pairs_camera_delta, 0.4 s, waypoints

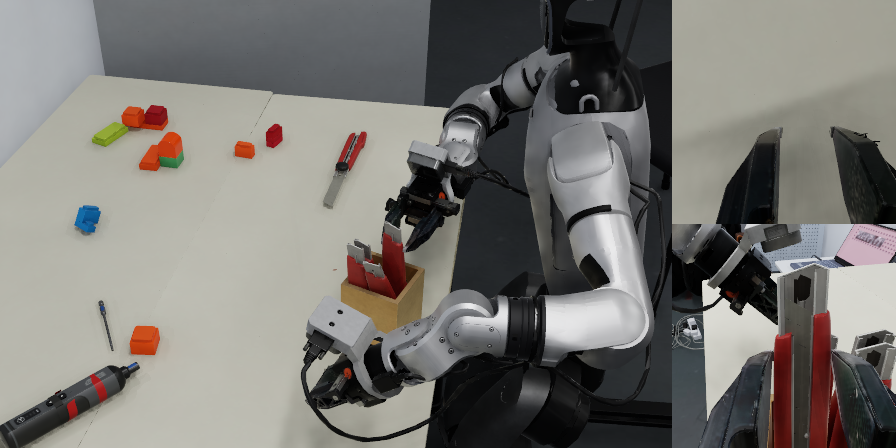R 75 21 1093, -48 59 -65, -88 -31 37, 26. L -19 188 1010, -65 36 67, 44 -53 72, 24. Camera 819, 0 -81 -59

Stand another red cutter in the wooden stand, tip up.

R: position x=+2 y=+26 z=+14 rotation rx=+5.3 ry=+0.4 rz=-1.9 grip=-17 | L: position x=+0 y=+0 z=+0 rotation rx=-0.3 ry=+0.2 rz=+0.3 grip=+1
